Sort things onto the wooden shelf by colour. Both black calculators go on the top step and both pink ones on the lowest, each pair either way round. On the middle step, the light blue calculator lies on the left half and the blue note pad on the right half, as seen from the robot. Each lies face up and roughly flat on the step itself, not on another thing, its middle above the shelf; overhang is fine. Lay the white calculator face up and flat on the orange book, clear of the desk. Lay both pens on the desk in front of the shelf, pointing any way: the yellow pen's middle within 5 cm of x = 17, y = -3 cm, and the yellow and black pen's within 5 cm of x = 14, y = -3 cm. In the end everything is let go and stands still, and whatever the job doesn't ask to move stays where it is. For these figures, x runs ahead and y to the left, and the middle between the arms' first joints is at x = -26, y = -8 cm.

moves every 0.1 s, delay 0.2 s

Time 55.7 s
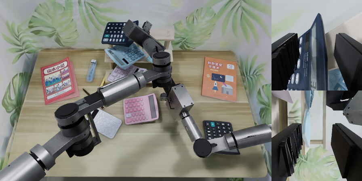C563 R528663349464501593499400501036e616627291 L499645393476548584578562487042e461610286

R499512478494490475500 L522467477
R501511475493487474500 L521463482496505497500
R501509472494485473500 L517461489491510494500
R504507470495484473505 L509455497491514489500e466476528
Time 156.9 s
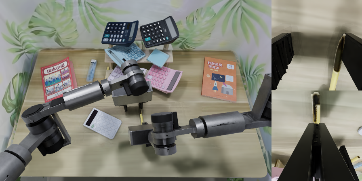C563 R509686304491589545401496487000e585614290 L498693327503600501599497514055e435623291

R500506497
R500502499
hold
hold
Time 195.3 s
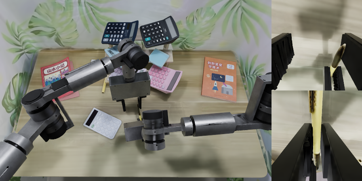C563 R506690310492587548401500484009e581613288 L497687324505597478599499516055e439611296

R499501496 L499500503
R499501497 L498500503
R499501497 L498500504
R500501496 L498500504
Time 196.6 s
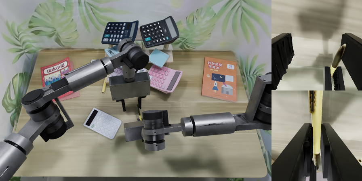C563 R506690310492587548401500484009e581613288 L497687324505597478599499516055e439611296

R500501497 L499500504
R499501497 L498499503
R499501496 L498499503
R499501496 L499500504
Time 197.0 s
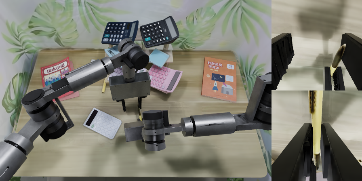C563 R506690310492587548401500484009e581613288 L497687324505597477599499516055e439611296

R499500496 L499500504
R500501496 L498500503
R500501497 L498500503
R499501496 L498499503
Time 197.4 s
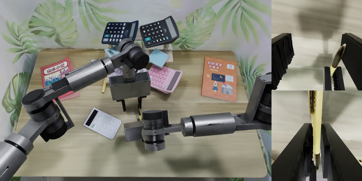C563 R506690310492587548401500484009e581613288 L497687324505597477599499515055e439611296

R499501496 L498499503
R500501497 L499500504
R500501497 L499500504
R499501496 L498499503
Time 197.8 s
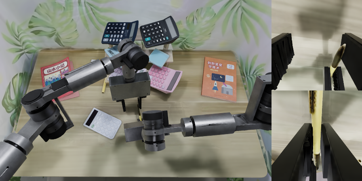C563 R506690310492587548401500484009e581613288 L497687324505597477599499516055e439611296

R499501496 L498500503
R500500497 L498500504
R500501496 L498499504
R500501496 L499500503
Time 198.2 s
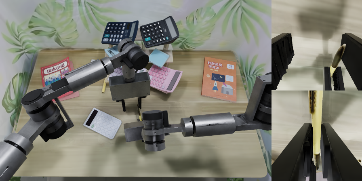C563 R506690310492587548401500484009e581613288 L497687324505597477599499516055e439611296

R499501497 L499500503
R499501497 L498500503
R500501496 L498500504
R500501496 L498501504504499501500
R499500497 L498501504508499501500
R499501496 L498501503507499501500
R500501496 L497502503506499502500
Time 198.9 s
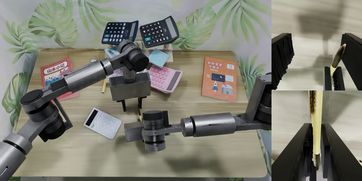C563 R507690310493587548401500484009e581613288 L497687324505598481599498516055e438612296

R499500497 L497503504507499502500
R498500497 L497503505506499502500
R499501496 L496502508509498503500
R499501496 L495502510512498503500
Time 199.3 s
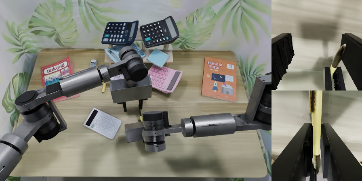C563 R507690309493588548401501484009e581613288 L498686324504599488599498515055e434613296

R500500500500500500492 L500500500500500500500
L500500500500500500500
L501495505
L504487507
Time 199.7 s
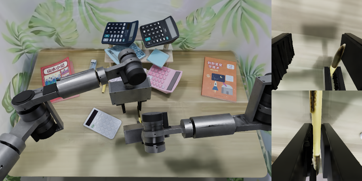C563 R506690307491588546401499484009e580613288 L496686322503599489599499515055e432613296

L501493504
L501497502
R501502498 L501498501
R501501498 L501498501
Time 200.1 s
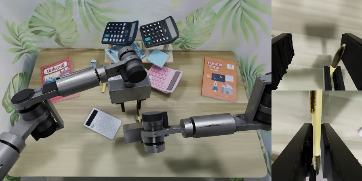C563 R505689309491587548401499483009e580613288 L496684323502599489599500516055e432612297

R500500498 L501498501
R499499497499501499492 L501498501
R499498496499502499492 L501498501
R499498495500502500492 L501498501
R498498495 L501499501
R498498496499502500492 L501499501
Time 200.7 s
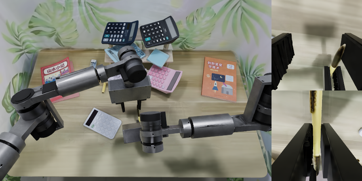C563 R505688308493588547401500485009e579612287 L496684322503599489599499514055e432612297

R499499496
R498500496500502500492
R498501496 L500499501
R498501496 L500499502
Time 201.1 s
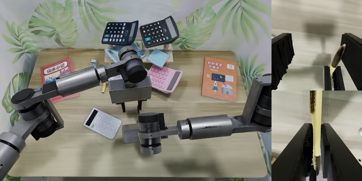C563 R506688307495588548401501488009e578612287 L496683322503599489599499513055e432612297

R498500496499502501492 L501499502
R498500496 L501499502
R498501496500502501492 L500499502
R498501496 L500499502
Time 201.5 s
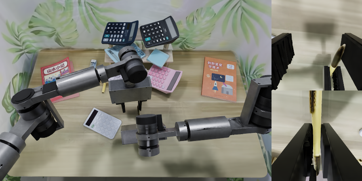C563 R505688307496588548401502489009e576612286 L496683322503599488599499511055e432612297

R498501496499502501492 L500499502
R498501496499503500492 L500499502500497500500
R498500495 L501499502501497500500
R498500495 L501498502501496500500
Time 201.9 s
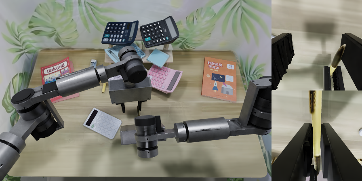C563 R505688307497587549400502491009e576613285 L496683321503599488599499510055e432612297

R498501497 L500498502500496500500
R499501497 L500499503500496500500
R499500497 L501499503501496500500
R499500497 L501499502501497500500
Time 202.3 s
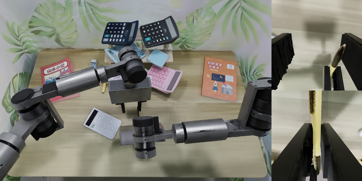C563 R505688306498587549400503492009e575612284 L496683321503599488599499510055e432612297

R499501497 L500499502500497500500
R499501496 L500499503501496501500
R499500496 L500499503501496501500
R499501497 L501498503500496500500
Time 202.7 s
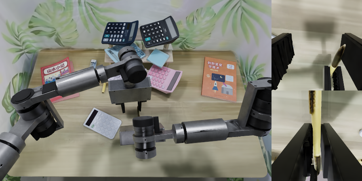C563 R505688306499587549400503492009e575612284 L496683321503599488599499510055e432612297

R499501497 L501499503501497500500
R499500497 L500499502501497500500
R499500497 L500498502500496500500
R498501496 L501499503500496500500
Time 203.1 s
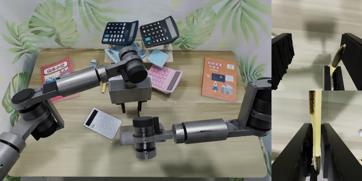C563 R505688306499587549400503492009e575613284 L496683321502599488599499510055e432612297

R498501497 L501499503501497500500
R499500497 L500499503501497500500
R499500497 L500499502501496500500
R499501497 L501499502501496500500
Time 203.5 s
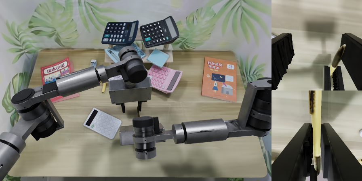C563 R505688306499587549400503492009e575613284 L496683321502599488599499510055e432612297

R499501496 L500499503500496500500
R499500497 L500499503500496500500
R499500497 L500499503501497500500
R499501497 L500499503501497500500
